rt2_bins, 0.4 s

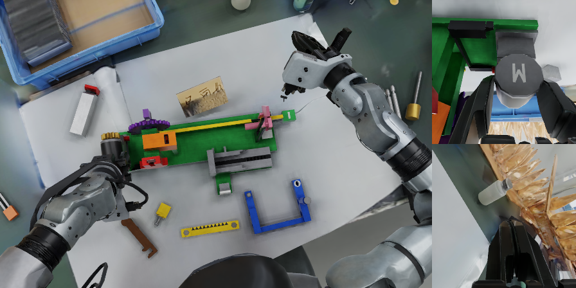R 407 -225 169, 90 23 -36, 43 -49 76, 0. L 319 162 65, 50 -6 -86, 14 99 2, 40. Camera 155 4 824, 17 -5 -98, -30 -95 0

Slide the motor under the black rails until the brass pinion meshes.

0 128 128 128 128 128 128 255 127 125 128 128 128 128 255
